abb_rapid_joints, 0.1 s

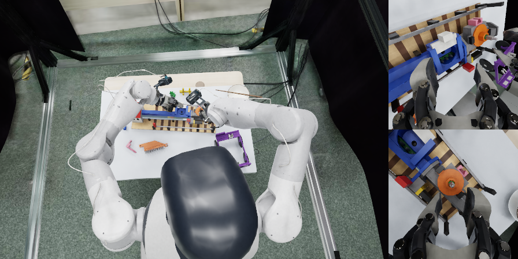R joints 30 -79 -60 -97 41 13 16, 502 -60 115, 43 25 -87, 65 -75 11, 33. L joints 23 -65 -12 -55 -24 -1 -64, 530 67 117, 1 -65 -76, -24 -74 63, 58. Camera 9 16 1235, 33 -2 -94, -5 -100 0
T_ROB_R: MoveAbsJ [30.1,-79.1,-60.0,-96.8,41.3,12.9,16.0], vmax, fine, tool0;
T_ROB_R: g_MoveTo 33.4;
T_ROB_L: MoveAbsJ [22.7,-65.0,-12.2,-54.9,-24.4,-1.3,-63.7], vmax, fine, tool0;
T_ROB_L: g_MoveTo 57.6;

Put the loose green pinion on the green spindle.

T_ROB_R: MoveAbsJ [33.8,-74.2,-60.4,-101.8,43.5,14.6,15.2], vmax, fine, tool0;
T_ROB_R: g_MoveTo 33.9;
T_ROB_L: MoveAbsJ [21.8,-64.1,-11.2,-56.2,-21.0,-4.1,-61.0], vmax, fine, tool0;
T_ROB_L: g_MoveTo 59.9;
